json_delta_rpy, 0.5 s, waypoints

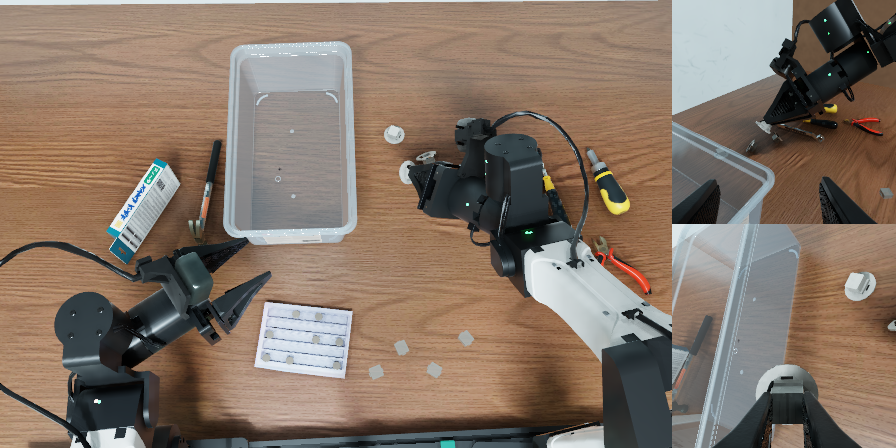R 386 -86 126, 61 57 -56, 16 -78 -61, 16. L 229 126 232, 57 -82 -4, -82 -57 2, 48. Camera 24 4 926, 34 3 -94, 0 -100 -3

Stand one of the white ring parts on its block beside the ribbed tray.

{"right": {"position": {"x": -137.4, "y": 65.6, "z": 72.3}, "rotation": {"roll": 43.8, "pitch": 8.0, "yaw": 14.2}, "grip": 0.11}, "left": {"position": {"x": -8.3, "y": -79.5, "z": 4.6}, "rotation": {"roll": -1.5, "pitch": -1.2, "yaw": -32.9}}}
